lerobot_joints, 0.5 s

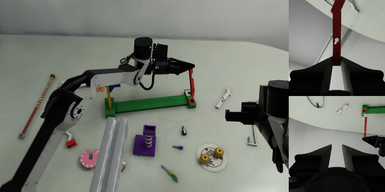R joints 13 41 42 -34 18 2, 264 -285 270, 85 -13 -52, 6 99 -15, 24. L joints -30 146 113 24 46 -24, 507 -150 179, 24 -96 -11, 82 26 -51, 14. Camera -122 -37 708, 66 5 -75, 8 -100 0
{"right_j1.pos": 13.1, "right_j2.pos": 40.6, "right_j3.pos": 42.0, "right_j4.pos": -33.9, "right_j5.pos": 17.9, "right_j6.pos": 1.8, "right_grip.pos": 27, "left_j1.pos": -29.7, "left_j2.pos": 146.4, "left_j3.pos": 112.7, "left_j4.pos": 24.1, "left_j5.pos": 45.6, "left_j6.pos": -23.8, "left_grip.pos": 16}

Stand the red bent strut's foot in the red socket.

{"right_j1.pos": -3.0, "right_j2.pos": 41.1, "right_j3.pos": 44.1, "right_j4.pos": -37.0, "right_j5.pos": 4.2, "right_j6.pos": 0.6, "right_grip.pos": 27, "left_j1.pos": -29.9, "left_j2.pos": 154.8, "left_j3.pos": 126.5, "left_j4.pos": 15.0, "left_j5.pos": 49.5, "left_j6.pos": -16.4, "left_grip.pos": 0}
